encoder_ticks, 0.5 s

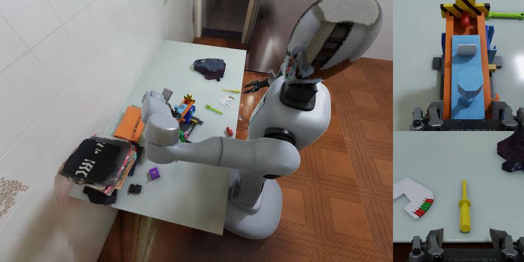R joints 28 -34 -118 84 63 27 -30, 192 -604 44, 82 12 -57, 14 -99 0, 61. L joints -38 -68 97 -80 -70 19 44, 504 -61 191, -6 -50 -86, -99 13 -1, 60. Camera 134 540 1041, 21 -53 -82, -93 -38 0
2371,1660,704,3003,2768,2356,1711,61,1621,1271,3153,1142,1254,2259,2543,60

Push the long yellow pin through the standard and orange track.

2371,1660,704,3003,2768,2356,1711,62,1626,1270,3153,1145,1256,2258,2541,19
